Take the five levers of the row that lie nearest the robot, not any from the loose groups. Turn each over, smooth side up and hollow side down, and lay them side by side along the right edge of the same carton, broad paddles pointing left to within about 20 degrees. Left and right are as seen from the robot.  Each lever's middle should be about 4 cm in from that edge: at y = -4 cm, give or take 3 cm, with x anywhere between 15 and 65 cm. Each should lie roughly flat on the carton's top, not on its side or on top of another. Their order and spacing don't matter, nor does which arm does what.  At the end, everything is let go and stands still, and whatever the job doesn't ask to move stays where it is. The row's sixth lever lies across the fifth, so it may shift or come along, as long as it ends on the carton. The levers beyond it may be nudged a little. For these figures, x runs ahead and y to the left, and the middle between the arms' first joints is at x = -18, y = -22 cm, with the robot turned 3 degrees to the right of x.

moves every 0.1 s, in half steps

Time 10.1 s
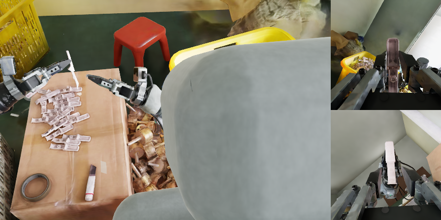C552 R447633382417445499462557573036e589629365 L441622385583487555540446426020e382610259

hold
hold
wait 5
R482486499
R463472500501498502500
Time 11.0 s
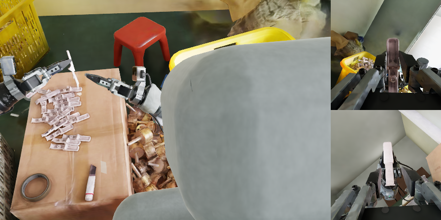C552 R444632382417445499461557573036e588628366 L441622385583487555540446426020e382610259

R459464497
R466470503
R476480503e479480506
R482484499e482482505
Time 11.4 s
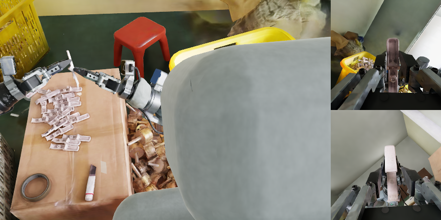C552 R438626382418443499460556572036e582626367 L441622385583487555540446426020e382610259

R490494497502500499463
R496500499502500499463
R500502500501500498475
R500502500501500498479
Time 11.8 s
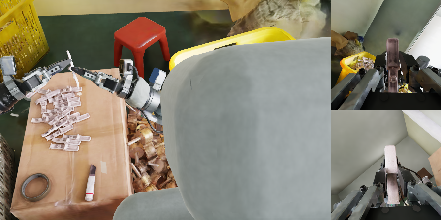C552 R437626382417444498460556573021e582625367 L442622385583487555540446426020e382610259

R500500500500500500479
R500500500500500500479
L499500502500500500514
L499500502500500500508
L500500500500500500506
hold
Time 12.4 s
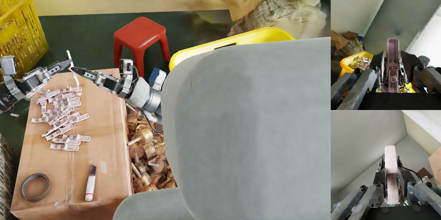C552 R437626382417444498460556573021e582625367 L442622385583487555540446426028e382610259

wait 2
R502502499503500497490 L493502496503500503500
R506504500506500493490 L486504492507502506500
R510512503510498486490 L476518489514502517500
R510520503514496479490 L470532489521502527500
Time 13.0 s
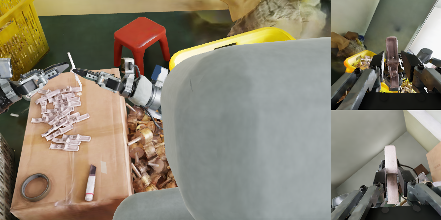C552 R438628382413450495464555575021e583621367 L439624382585490552543456421028e382610259

R510530507519496476490 L465546492522500531500
R509536511519496476490 L462560495520500533500
R509548519517496476490 L462566493516502532500
R510554524517496476490 L462568495515502534500
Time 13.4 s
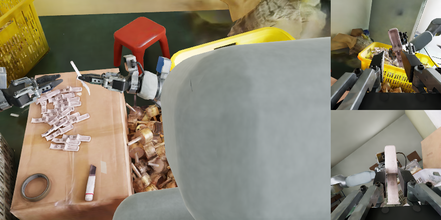C552 R440637384407467486470551581021e585613367 L432636381586503551550480416028e382609261

R509562528519498476490 L462568495515500536500
R507564525519498476490 L464566494513500535500
R505568524517496476490e494496500 L466562496511500534500
R505568526517496476490e494502500 L466564496508502536500
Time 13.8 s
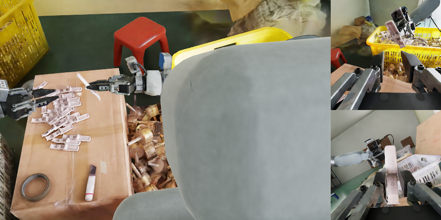C552 R442652389403486480475544586021e583610367 L425651380584522551551502414028e382609261

R506564531517498476490 L466562496506502535500
R505566526517496476490 L468564497504502537500
R504566528519496476490 L470562495502504536500
R504568528519496476490e483506501 L470562495502504536500
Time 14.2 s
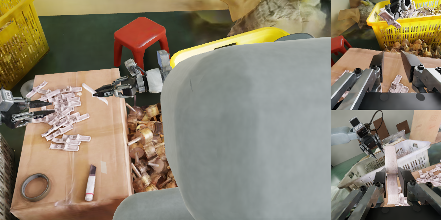C552 R444667394403506476480537591021e579609368 L417665379576543549546518413028e382609261

R505568526517496476490e485512502 L472564496498504537500
R502564528516498480490 L476562495496506536500
R500566523517496478490 L478562496492510535500
R502572521517496476490 L479564494490512535500
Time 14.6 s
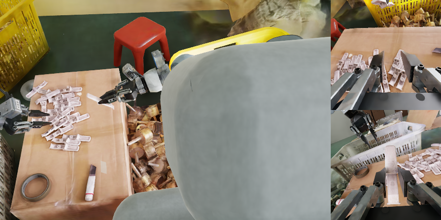C552 R445681398406525475482529594021e575610368 L411678378564564544535526410028e382606263

R503570524517498476490e479510500 L476568495488512534500
R504568522517498476490e483514501 L479570494487512532500
R500536513510498488490 L488544497492506519500
R496530507510498488490 L489538495491508518500
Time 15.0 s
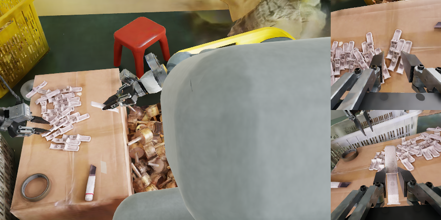C552 R446693402411540477484521596021e571611368 L408688377553578535524526406028e382601270

R501540511513498485490 L488546490487512523500
R500534506510496486490e490508499 L493536496489510518500
R502528507511498484490e496506501 L493532496489510516500
R498520508510500486490 L491532495488510519500
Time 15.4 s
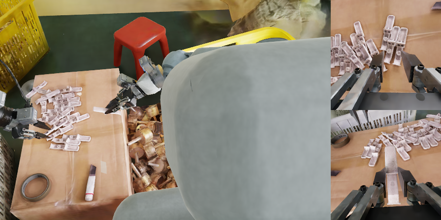C552 R447700404417552479485515598021e569611368 L406695377544587525513521403028e384597278

R498516501510496488490 L495524496489510518500
R498512499507496492490 L497518495491508510500
R501512502507498490490e502504501 L495518494491508510500
R503514505510498488490e504502501 L493518494490510514500
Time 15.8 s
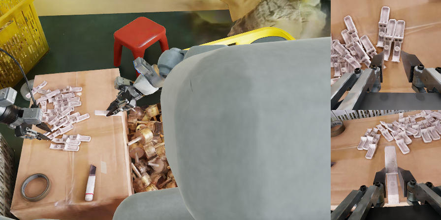C552 R448704405422560481483510598021e567610368 L405698377537591517505516401028e386594285

R494506500509498490490 L497516495487514515500
R498510499507498490490 L495514494490510512500
R497506497510496486490 L495514494487514517500
R502512501516496480490e492486498 L494516492479522521500
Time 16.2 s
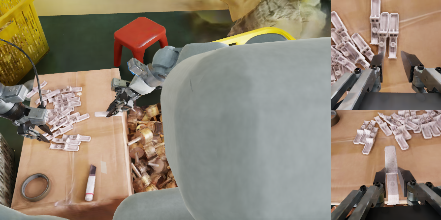C552 R448706405429569484483505598021e565608368 L405700376527596504493507400028e389590293

R499504498512496487490e498494499 L500508500488516513500
R491492495 L496506501496504505500
L495504496
L497502497
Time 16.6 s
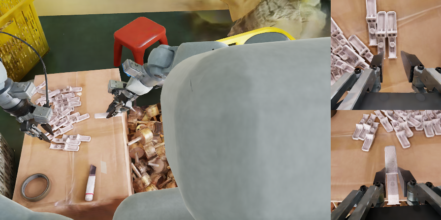C552 R448706405431571485482503598021e564607368 L405701376524597500488503401028e392589299

L497502497
L497502497
L497502497
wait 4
R500510500 L505518497
R500520500 L512534493500498500500
R499528496 L515546490
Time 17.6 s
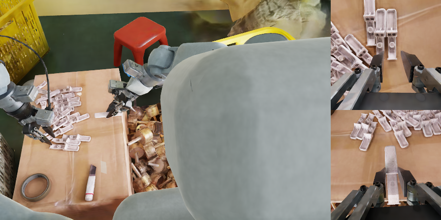C552 R448708406431571486482502598021e564609368 L405705376523597500489503401028e392590299

R500532494e506536502 L515546492
R501526496e510538503 L510538495499498498500
R499518496 L509530496
R501512498 L504520499
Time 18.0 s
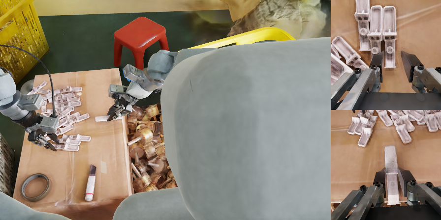C552 R448712405431571486482502598021e565614368 L407712375524597500490502401028e392592301

R502510499 L504512501
R501506498498502499514 L503506503502500501472
R501506498498502499507 L503502503502500501472
R499504496498500499505 L504500499501500498484
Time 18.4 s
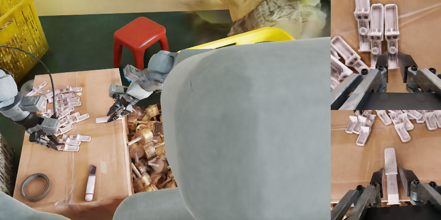C552 R448712406431571486483502598028e565614368 L407713375523597500490503401016e392592302

R500504494 L504500499501500498485
R499504496e506510500 L504500499501500498485
R500504494e506510500 L504500499500500500485
R502490494496502505500 L504490499501498496490
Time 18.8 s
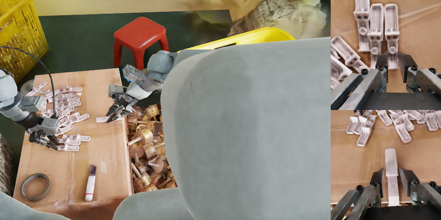C552 R448712405431571486483502598028e566615368 L407713375524597500491503400016e392593301

R506476495494502507500 L506478500502496492490
R505456491487502515508 L508454502504488480490
R503440490483502522508 L513436504506482471490
R507440490483504524506 L508430509509478469490
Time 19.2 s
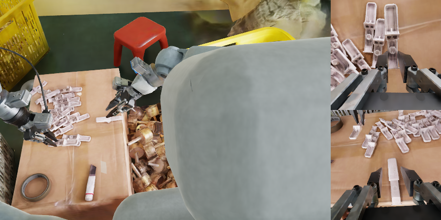C552 R448702404423561482484509598034e573616368 L409704374538592505501505400016e389593294

R505444483480504525500e552524499 L514430508509480469490
R503446476478504525500e549526496 L518432509507482469490
R502444478480504525500 L519432508508482467490
R503442476480504525500 L519432508506484466490
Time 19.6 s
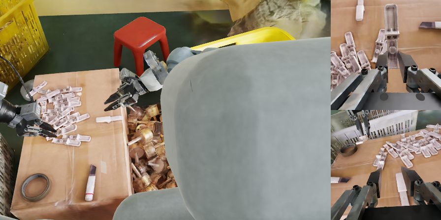C552 R448689401412543478485520597035e582619367 L413691374557581515517507402016e385596284

R503444474480504525500 L519432508506484466490
R504446472480504525500 L522432509505484468490
R504444472480504525500 L522434504502484465490
R504444472480502525500e526506495 L525434507502486465490
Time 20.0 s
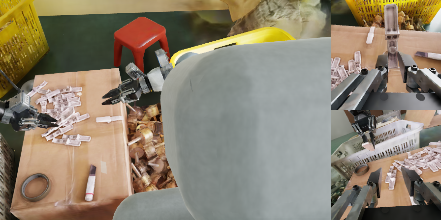C552 R448676397405522477484530594035e590623366 L419677375573564524529503404016e383600278

R503444474480502525500e522502496 L521438506501484467490
R503450474483504524500 L524438503499486466490
R505448474481504524500 L531436501500488465490
R503448470480502525500 L532436503498488464490
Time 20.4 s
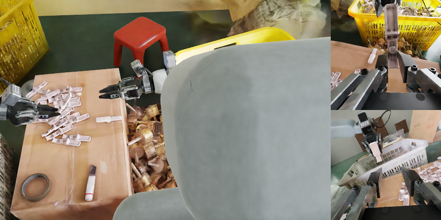C552 R448663392402501478480539590035e595625365 L424664376584544532539493408016e382603273

R502444471480504525500e514502496 L531440501497488466490
R502446471480504525500e511494499 L533440501497488466490
R503450470483502522500 L534438504496488463490
R502448471481502524500 L534438504494488465490
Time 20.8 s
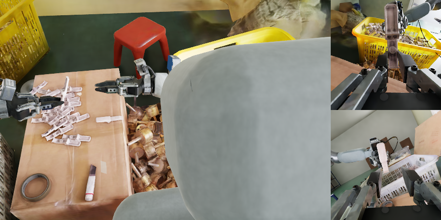C552 R448650388403480483475546585035e597626364 L430652377589522539544479413016e382606267

R502446473480502525500 L535440502493488467490
R499450475480502525500e496502501 L539438501494488465490
R500454479480504525500e488496505 L541438502494490465490
R495468476483502522500 L539444501491490466490
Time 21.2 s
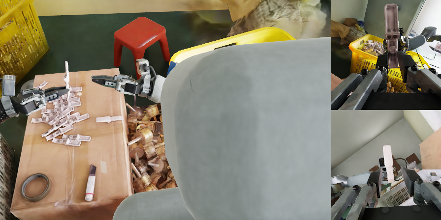C552 R448638385409460490469552579035e596629364 L437640378588503547544462419016e382610261

R494468477481502524500 L537450502491488466490
R494474486478502525500e475524501 L535458502491488466490
R493476488480502525500e465518505 L535468500489490468490
R493496488490500512500 L523486498491496481490
